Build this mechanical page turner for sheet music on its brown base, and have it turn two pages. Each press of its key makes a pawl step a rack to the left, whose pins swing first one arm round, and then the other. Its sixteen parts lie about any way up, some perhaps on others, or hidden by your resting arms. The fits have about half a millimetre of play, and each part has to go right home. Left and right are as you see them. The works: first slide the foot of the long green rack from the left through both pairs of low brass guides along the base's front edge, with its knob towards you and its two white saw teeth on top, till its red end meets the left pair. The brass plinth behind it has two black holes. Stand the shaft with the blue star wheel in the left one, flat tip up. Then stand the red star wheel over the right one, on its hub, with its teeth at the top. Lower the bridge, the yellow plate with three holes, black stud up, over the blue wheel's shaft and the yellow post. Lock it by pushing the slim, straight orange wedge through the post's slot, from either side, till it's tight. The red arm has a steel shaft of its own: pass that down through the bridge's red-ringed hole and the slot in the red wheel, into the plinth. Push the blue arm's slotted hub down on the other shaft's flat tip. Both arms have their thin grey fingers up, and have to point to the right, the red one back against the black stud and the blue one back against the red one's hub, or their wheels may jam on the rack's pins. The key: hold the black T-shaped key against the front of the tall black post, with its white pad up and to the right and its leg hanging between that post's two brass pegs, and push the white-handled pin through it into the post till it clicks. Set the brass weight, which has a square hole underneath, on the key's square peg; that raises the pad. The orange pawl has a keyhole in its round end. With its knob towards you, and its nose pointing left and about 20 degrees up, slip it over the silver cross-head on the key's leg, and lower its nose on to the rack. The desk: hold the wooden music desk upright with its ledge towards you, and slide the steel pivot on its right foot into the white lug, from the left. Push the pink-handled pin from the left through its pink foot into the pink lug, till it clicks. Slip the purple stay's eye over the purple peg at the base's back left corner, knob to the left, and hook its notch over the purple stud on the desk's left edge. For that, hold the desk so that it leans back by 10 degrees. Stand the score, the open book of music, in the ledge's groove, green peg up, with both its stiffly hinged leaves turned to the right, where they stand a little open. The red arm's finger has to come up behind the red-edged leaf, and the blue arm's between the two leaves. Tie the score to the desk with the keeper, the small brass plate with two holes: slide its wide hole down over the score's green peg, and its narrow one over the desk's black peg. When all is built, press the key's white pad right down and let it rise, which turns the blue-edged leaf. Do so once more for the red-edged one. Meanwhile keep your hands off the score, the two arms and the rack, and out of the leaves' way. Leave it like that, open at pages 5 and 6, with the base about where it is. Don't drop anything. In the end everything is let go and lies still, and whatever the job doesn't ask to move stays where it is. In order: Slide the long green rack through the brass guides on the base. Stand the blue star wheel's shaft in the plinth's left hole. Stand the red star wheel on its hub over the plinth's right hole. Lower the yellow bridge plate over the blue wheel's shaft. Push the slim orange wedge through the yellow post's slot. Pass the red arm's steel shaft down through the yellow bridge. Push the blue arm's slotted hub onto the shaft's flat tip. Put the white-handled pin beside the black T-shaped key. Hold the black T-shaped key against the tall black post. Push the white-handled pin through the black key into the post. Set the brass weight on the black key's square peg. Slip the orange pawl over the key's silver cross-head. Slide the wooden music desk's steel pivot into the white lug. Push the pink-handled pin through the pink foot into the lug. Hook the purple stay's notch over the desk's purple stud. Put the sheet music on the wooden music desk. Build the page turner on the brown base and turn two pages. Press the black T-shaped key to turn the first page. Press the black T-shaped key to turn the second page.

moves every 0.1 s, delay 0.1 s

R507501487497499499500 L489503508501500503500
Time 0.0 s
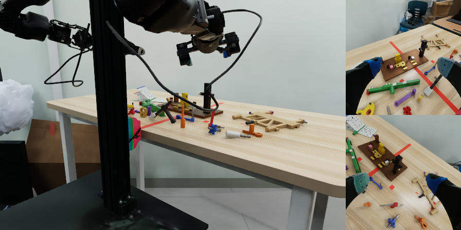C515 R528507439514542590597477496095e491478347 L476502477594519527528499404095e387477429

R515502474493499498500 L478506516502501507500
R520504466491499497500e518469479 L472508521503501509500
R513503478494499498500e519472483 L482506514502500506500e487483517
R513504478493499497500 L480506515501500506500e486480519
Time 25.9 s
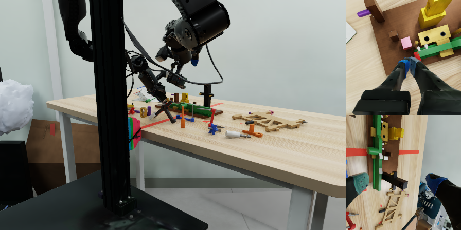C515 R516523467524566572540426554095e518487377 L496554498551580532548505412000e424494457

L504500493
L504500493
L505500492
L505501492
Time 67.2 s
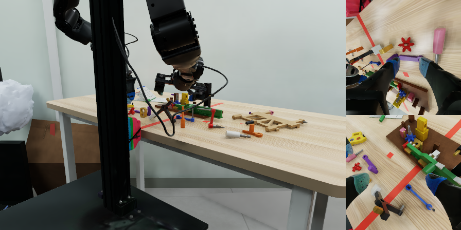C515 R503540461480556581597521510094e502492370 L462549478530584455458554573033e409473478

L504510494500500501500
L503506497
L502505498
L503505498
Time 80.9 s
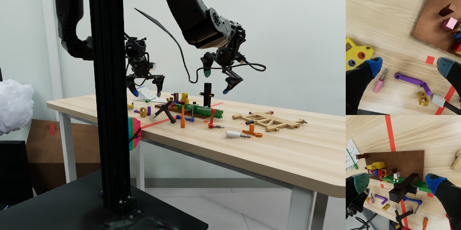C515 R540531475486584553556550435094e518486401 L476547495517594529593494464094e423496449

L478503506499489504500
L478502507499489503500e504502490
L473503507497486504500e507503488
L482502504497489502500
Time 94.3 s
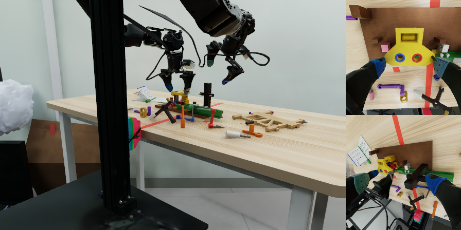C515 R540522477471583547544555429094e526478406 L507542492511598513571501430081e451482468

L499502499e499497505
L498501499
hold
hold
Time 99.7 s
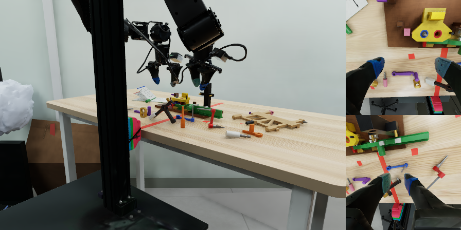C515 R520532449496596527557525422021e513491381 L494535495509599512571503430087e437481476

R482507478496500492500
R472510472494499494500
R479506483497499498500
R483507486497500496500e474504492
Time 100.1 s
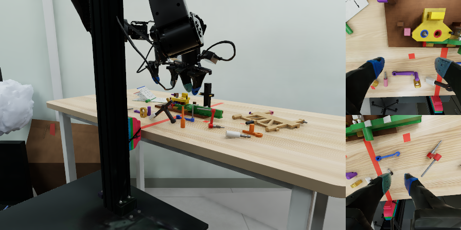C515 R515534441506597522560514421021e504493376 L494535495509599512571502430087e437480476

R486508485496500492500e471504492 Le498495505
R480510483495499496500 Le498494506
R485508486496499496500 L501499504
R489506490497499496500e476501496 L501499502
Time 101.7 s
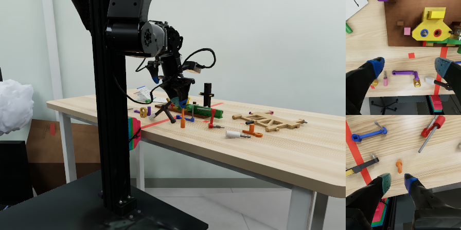C515 R507543431521597513561498421021e480494371 L493534495509599511571502430087e436479477

hold
R500496499499492500500
R499493499499484501500
R502489499500481500500
R501488498501481500500
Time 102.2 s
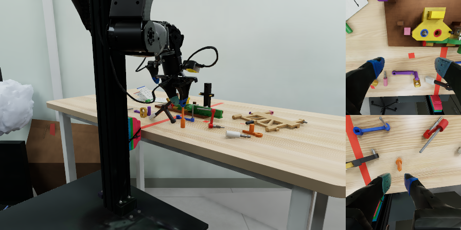C515 R506541430517597515573498432021e483493369 L493534495509599511571502430087e436479477

R502487499501481500500
R502487498500481500500
R503488499501480500500
R504488499501481500500
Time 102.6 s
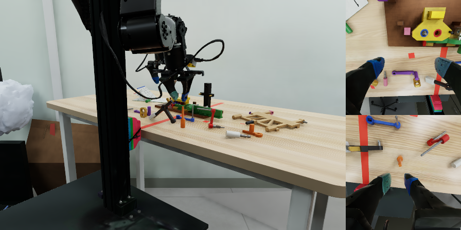C515 R506536429510597520590500455021e490492365 L493534495509599511571502430087e436479477

R505492498500481500500
R505494499501481500500
R505498499501482499500
R505501501501482499500
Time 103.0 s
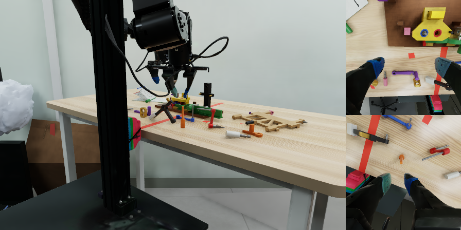C515 R507535428504597523598501481021e497490363 L493534495509599511571502430087e436479477

R505505501500481500500e527492497
R505508500500481500500e528491498
R504511500500480499500
R502511501500482500500
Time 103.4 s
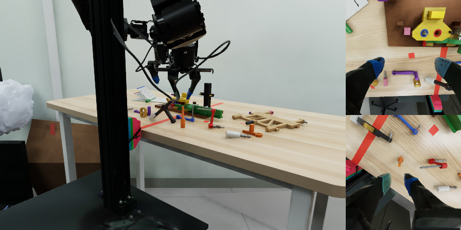C515 R508537429498597524600501505021e505488362 L493534495509599511571502430087e436479477

R502507500499489500500
R502506501499491500500
R501506501500488501500e514495503
R502507501500487500500e515494503
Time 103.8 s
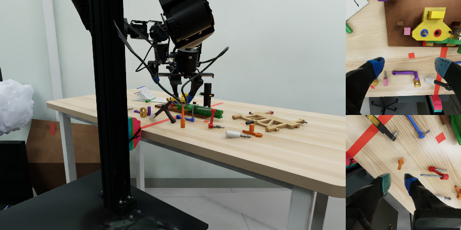C515 R508540429492597523597503525021e509486363 L493534495509599511571502430087e436479477

R503505500500492499500
R500505501500490500500
R501506500500485500500
R502504500500489500500
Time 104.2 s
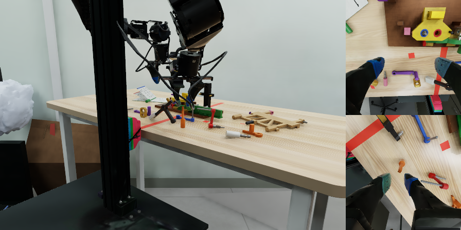C515 R508542429488597522593503538021e512485364 L493534495509599511571502430087e436479477

R502502499499496500500e510495502
Re507496501
hold
hold
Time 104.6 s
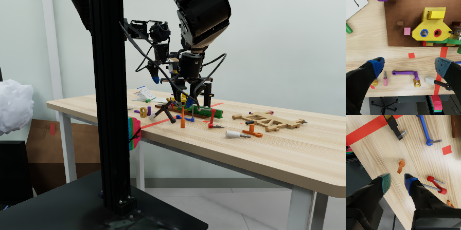C515 R509543429487597521590503544021e515484365 L493534495509599511571502430087e436479477

hold
R501497500500507499500
R501494499499514498500
R498493499499516499500
R496493500500516499500
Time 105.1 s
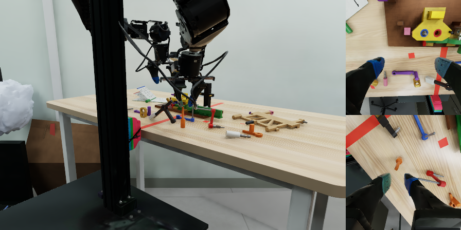C515 R510542429492598521596501529021e513485364 L493534495509599511571502430087e436479477

R497495501500517499500
R496496501500517499500
R497497501500517499500
R496499501500517499500e495503501
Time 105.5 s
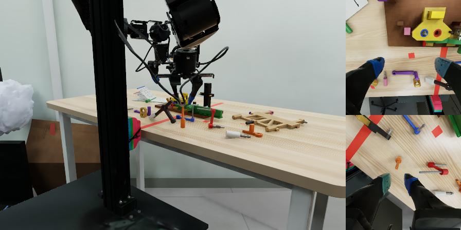C515 R509540429499598521600499508021e510486363 L493534495509599511571502430087e436479477

R497501501499517499500e496503503
R496503501499515499500
R497504503500512499500
R497506502500509500500
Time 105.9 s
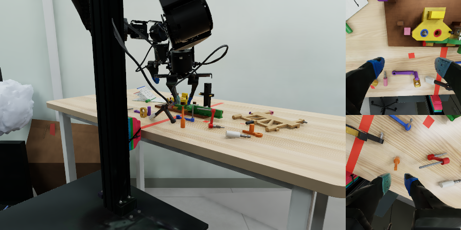C515 R509540429507598520599496485021e507488364 L493534495509599511571502430087e436479477

R497508500499508500500
R498506500499505500500
R497503501
R498501501e504499500
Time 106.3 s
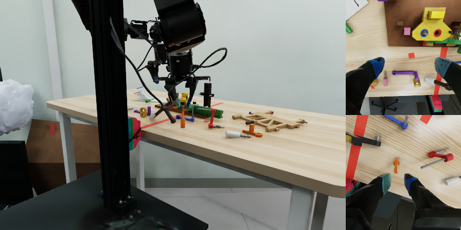C515 R509543429509598518597495476021e505489365 L493534495509599511571502430087e436479477

R498500501e504498500
hold
hold
hold
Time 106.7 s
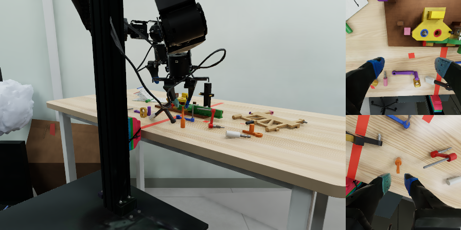C515 R508543429509598518597496476021e506489366 L493534495509599511571502430087e436479477

R500505501501499501500
R501510502502499502500
R501512500
R502507499
R500506501
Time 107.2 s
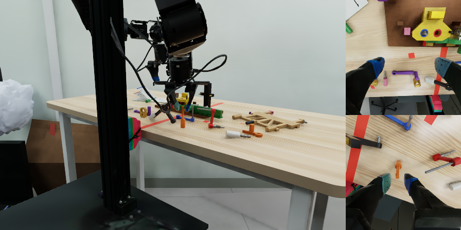C515 R509546430507598519597498476021e506489366 L493534495509599511571502430087e436479477

R500507502
R500507503
R499507503
R499507503
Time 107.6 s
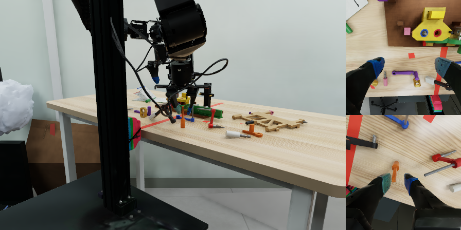C515 R510549430508598519597497476021e505490366 L493534495509599511571502430087e436479477

R498504502500499500480
R498501502501499500480
R497500502501499501492
R498500501
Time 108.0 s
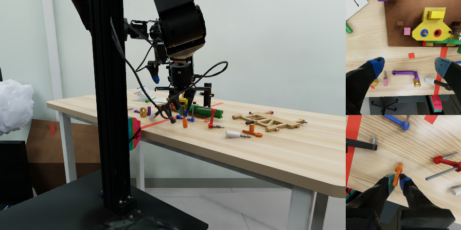C515 R509550431507598520597497477005e505490367 L494534495509599511571502430087e436479477

hold
hold
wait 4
R498490502503499501497 L505484495502507495460
R496480503506497503497 L509468491504513490460
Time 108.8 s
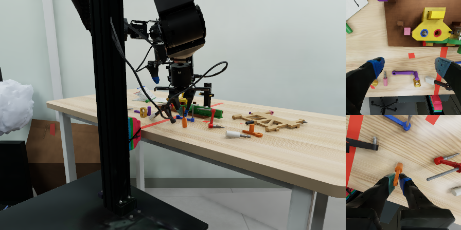C515 R509550431506598520597499477004e505489366 L494533495510599512571501429080e435479478

R496473505511494505497 L511460487504516487460
R495471505514492506497 L510460487504516487474
R493468508515491506497 L506464489504516488486
R491467511515491507497 L503469488504516488500
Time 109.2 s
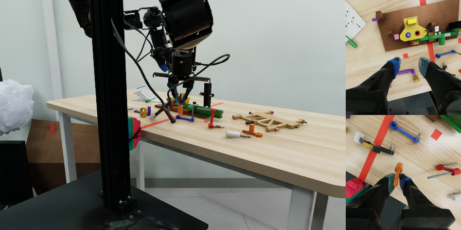C515 R506539434495593536599510487004e508486361 L497519491529595514554496416030e429476480

R489468516516492507497 L498475489504515488500
R488471517516492506497 L495480488504515488500e472489504
R485475520515491506497 L491486489504516488500e468489501
R485477522515491506497 L488490490505516489500
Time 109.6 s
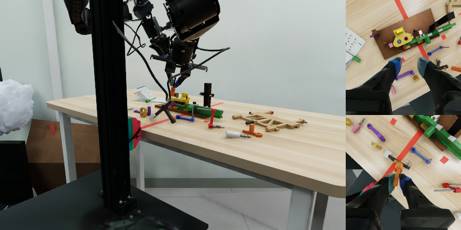C515 R499526441478580556597524505004e509483358 L497508487550586511530494405028e418473481

R492486515509495504497 L492496492502509494500
R490489517509496504497 L490499492502509494500
R485488524513493506497 L488497490503513490500
R488491518509495505497 L488501494502508495500
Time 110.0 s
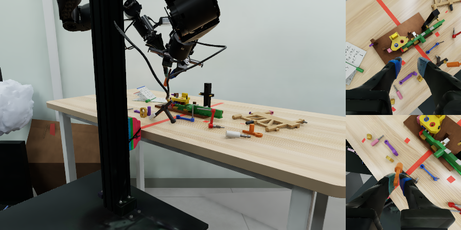C515 R495521448469570565595528516004e509485360 L494506485560580506516496401028e409470480

R489493518508495505497 L489502493502509494500
R484489525513493507497 L487501491503513489500
R489492519509496505497 L486504495502508495500
R490493516509495504497 L486505494502509495500
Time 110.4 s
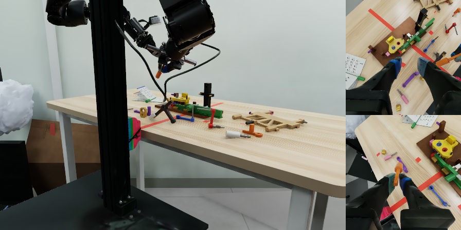C515 R490517457458556571590532529004e509488366 L489506483569572500502498400028e399465477

R485488521513493506497 L486503492503514490500
R485486522513493506497 L479509493504514491500
R489487517511494505497 L481509494504514490500
R495493509506497503497 L481510493503514491500
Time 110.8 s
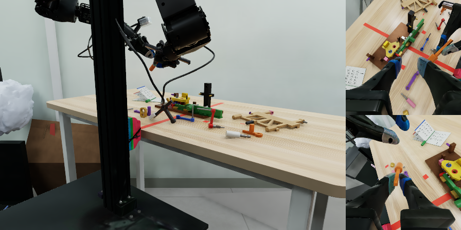C515 R485511464447540575584533542004e508490371 L484506479579561489482506402028e393460474

R499499503e512496503 L482510494503514491500
Re514494501 L488508497502508495500
R502502499 L489509497501507496500
L490506494502511493500
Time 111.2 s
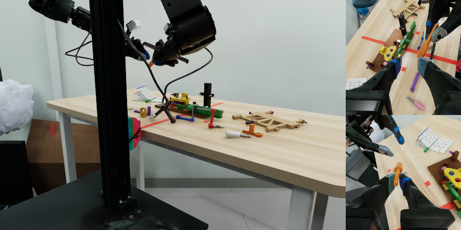C515 R483510466445536575583533545004e511490372 L479508478584550478466516407028e390457473

L490508496501508495500
L493507497501508494500
Re511495501 L494506495502511493500
Re513494501 L494506496502509494500
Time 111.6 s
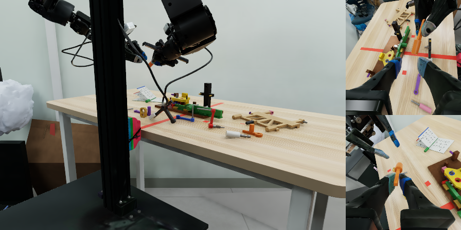C515 R483510466445536575583533545004e511490372 L476509476584543468456522413028e391458472

L497506496502508494500
L499506495502509493500
L501505496501506495500e507504505
L501503499e504499505
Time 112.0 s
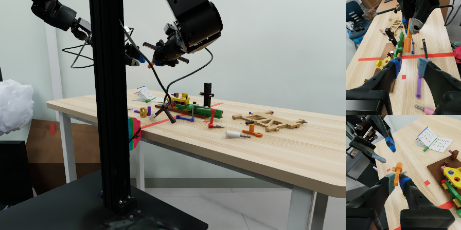C515 R484510466445536575583533545004e513489372 L475511474583537459447529420028e392462473

hold
hold
hold
hold
